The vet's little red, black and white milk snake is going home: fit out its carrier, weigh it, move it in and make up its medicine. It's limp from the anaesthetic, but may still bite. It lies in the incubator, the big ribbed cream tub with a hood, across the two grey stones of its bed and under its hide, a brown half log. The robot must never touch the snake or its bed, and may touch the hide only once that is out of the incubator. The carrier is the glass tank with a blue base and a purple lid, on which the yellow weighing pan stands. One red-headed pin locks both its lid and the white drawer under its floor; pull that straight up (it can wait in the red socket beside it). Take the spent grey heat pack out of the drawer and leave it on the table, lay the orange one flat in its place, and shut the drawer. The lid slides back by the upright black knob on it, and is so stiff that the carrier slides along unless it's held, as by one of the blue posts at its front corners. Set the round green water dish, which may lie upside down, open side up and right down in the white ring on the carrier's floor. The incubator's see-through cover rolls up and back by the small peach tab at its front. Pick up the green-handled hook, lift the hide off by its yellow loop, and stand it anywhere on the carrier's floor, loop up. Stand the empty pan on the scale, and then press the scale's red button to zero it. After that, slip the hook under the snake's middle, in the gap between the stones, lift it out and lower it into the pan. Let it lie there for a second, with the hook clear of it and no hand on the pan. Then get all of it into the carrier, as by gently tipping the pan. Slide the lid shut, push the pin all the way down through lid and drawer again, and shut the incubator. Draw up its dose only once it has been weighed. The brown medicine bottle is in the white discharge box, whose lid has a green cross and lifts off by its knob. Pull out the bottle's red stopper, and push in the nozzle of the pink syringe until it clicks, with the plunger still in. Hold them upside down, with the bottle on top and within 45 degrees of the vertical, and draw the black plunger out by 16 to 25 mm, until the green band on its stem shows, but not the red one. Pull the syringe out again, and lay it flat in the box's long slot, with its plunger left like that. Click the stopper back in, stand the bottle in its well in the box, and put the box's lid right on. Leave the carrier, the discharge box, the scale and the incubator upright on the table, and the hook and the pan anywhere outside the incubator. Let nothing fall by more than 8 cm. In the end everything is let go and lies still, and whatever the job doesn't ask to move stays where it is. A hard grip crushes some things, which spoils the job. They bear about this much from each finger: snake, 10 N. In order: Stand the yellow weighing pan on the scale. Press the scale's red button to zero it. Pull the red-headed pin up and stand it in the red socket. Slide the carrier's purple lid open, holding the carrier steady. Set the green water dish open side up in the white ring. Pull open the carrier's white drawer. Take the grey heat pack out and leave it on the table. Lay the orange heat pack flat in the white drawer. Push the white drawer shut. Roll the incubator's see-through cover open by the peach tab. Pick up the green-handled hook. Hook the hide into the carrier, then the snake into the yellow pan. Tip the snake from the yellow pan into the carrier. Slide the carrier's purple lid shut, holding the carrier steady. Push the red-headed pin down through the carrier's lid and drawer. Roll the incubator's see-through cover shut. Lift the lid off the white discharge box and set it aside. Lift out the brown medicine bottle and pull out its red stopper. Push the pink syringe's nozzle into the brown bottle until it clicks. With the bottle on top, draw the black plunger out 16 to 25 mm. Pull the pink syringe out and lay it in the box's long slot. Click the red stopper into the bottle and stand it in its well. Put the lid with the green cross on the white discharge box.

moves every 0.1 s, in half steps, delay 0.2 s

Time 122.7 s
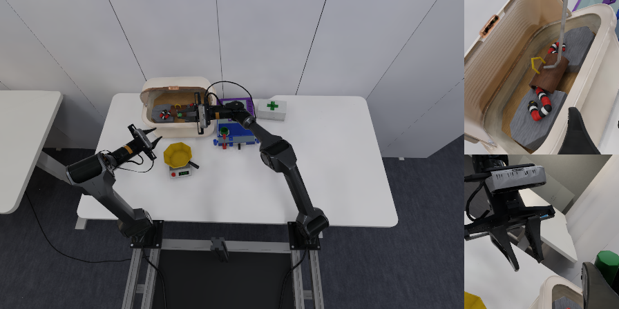C562 R438700402400503494493440580015 L413724396557531576550561438035

R488500514500510500490
R487502513500510500490
R486502510499510502490
R484500509499508502490
R483500511499510502490
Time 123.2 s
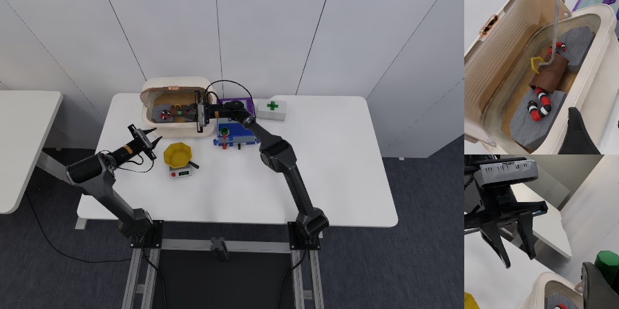C562 R438700404400504498496439579015 L413724396557531576550560438035

R484500513499512502490
R482502517499514502490
R482502517499514502490
R483504515499514502490
R483506515499514502490
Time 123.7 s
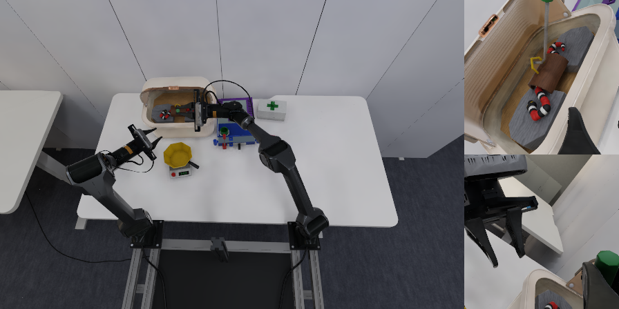C562 R436699407400503505502437578015 L414724396557531576550560438035

R485508504503510502490
R489510495506506502490
R493514486512504501490
R493508481516502501490
R494504479518502502490
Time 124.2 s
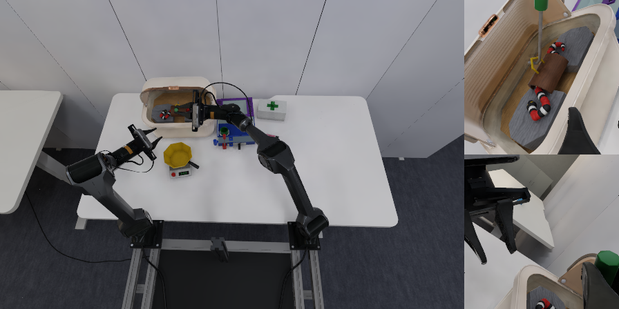C562 R434701408401502511506434575015 L414724396557532576550560438035

R494502479518502502490
R494504477516502501490
R494504477515500503490
R494498477515500503490
R496494478515500503490
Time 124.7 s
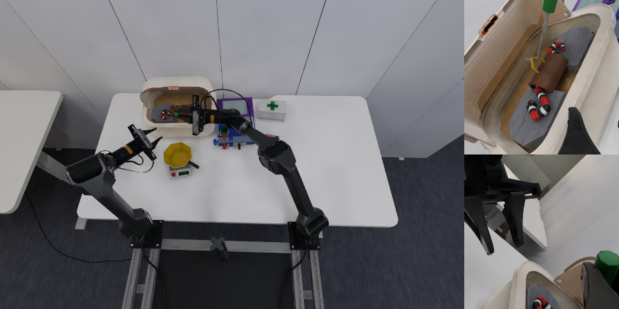C562 R434703405401501512507425565015 L414724396557532576550560438035

R497484472522500503490
R496476466531500504490
R494474465530498506490
R494474469526498505490
R494482477512498503490
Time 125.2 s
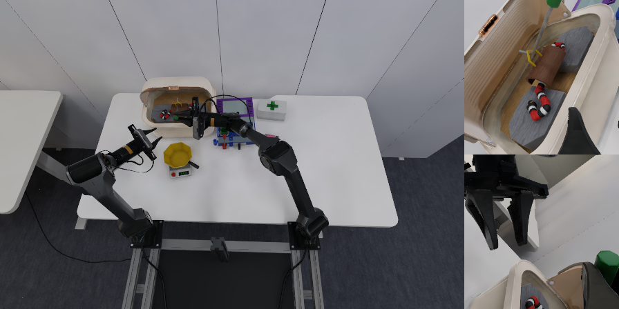C562 R434702401401499513507414550015 L414724396557532576550560438035

R496488485
R496492488
R495494489
R495494489
R495494489
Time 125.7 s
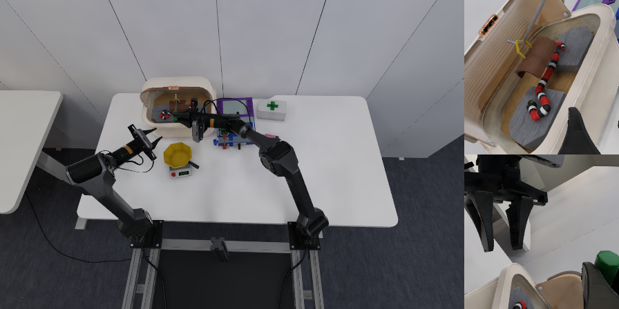C562 R434700400401498512507411545015 L414724396557532576550560438035

R496494492
R497496493
R499498497
hold
hold
hold
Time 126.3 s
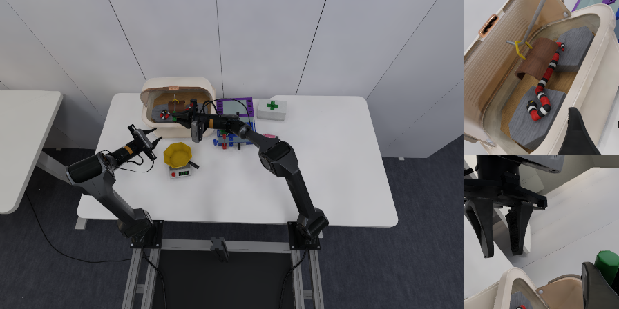C562 R434699398401497512508411546015 L414724396557532576550560438035

R502494482
R504486464500502500490
R512478453498516499490
R520472451498528499490
R539476466497542498490
R554482481498552496490
R570492496496558495490
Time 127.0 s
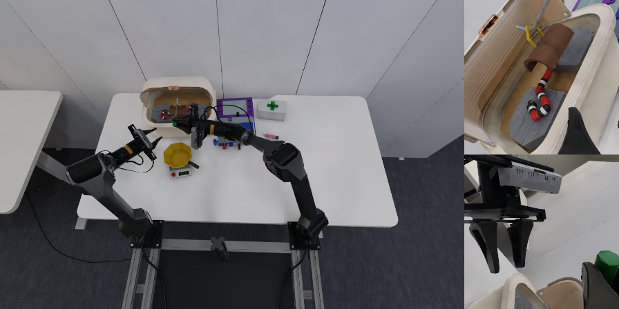C562 R436695390402497520512412546015 L414724396557532576550560438035

R577498503494558494490
R584504508494558494490
R586510512494558494490
R585516516494558491490
R585520520494558491490
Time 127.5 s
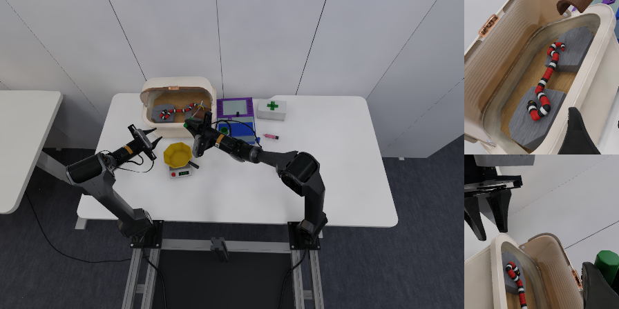C562 R450693387416500555527413541015 L414724396557532576550560438035

R579524526496556492490
R575528531496556495490
R564532540496556495490
R554536545497556493490
R534550557496556492490
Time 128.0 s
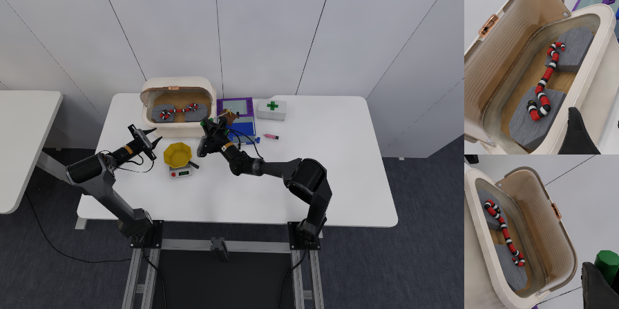C562 R467696392445507583537413532015 L414724396557532576550560438035

R520556564496556492490
R502558566494550494490
R491560564496544495490
R488556547498530496490
R489552534498518499490
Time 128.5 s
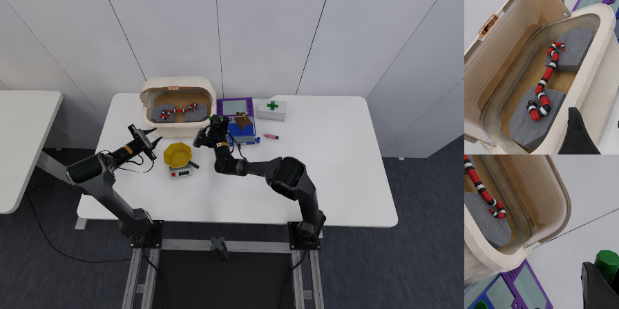C562 R473705403481511597544412519015 L414724396557532576550560438035

R494548520499508502490
R496548514499502504490
R506542513498500511490
R514538514497500515490
R522532514497498519490
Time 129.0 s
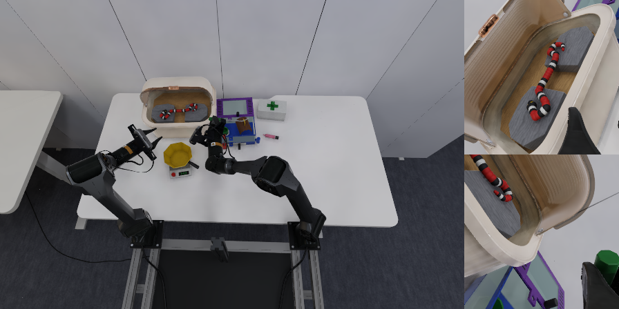C562 R473716408492514599549414516015 L414724396557532576550560438035

R524530514496496521490
R524528514494496523490
R523520513493494524490
R520512513494494523490
R515510510494494520490
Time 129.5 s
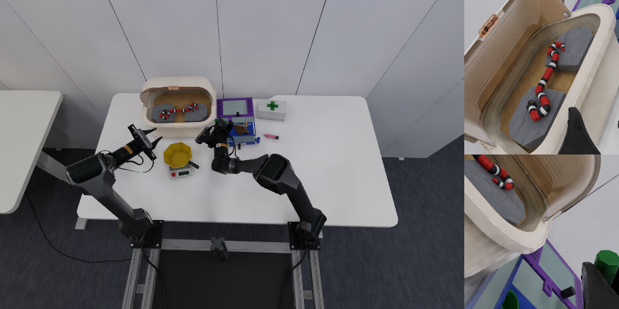C562 R479721410492517598561423518015 L414724396557532576550560438035

R512506511495494518490
R511502509495494518490
R512498511495494518490
R513498509495494518490
R515500510495494518490
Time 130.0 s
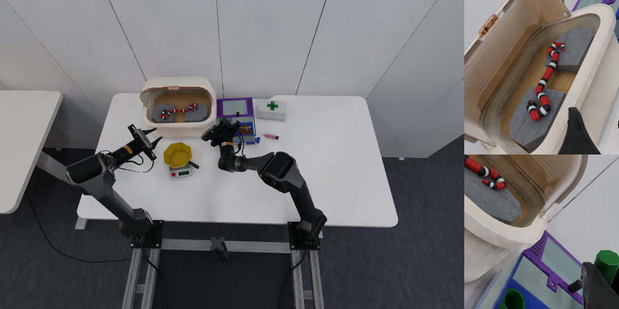C562 R483722411489519598571432521015 L414724396557532576550560438035

R515500510495494518490
R511502509493494517490
R506500506494494516490
R490502501496494509490
R474506495498496503490
